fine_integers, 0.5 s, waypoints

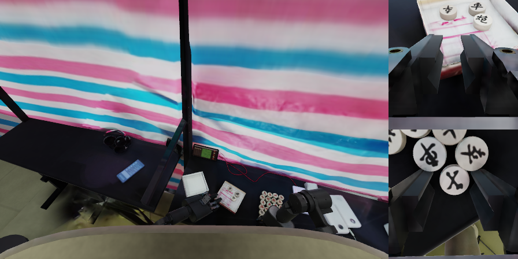R 328 -319 17, 1 0 -100, -83 -56 0, 33. L 472 -112 44, 50 -69 -53, -81 -59 0, 16. Base. Camera 116 0 883, 71 0 -70, 0 -100 0
32816,-31862,1714,-27745,14709,-82,3329,47182,-11248,4427,21572,-11012,11906,1565,0,0,0

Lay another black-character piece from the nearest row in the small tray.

33064,-31845,1807,-27713,14654,-217,1206,47067,-11014,4150,21664,-11016,11762,1581,0,-1,0
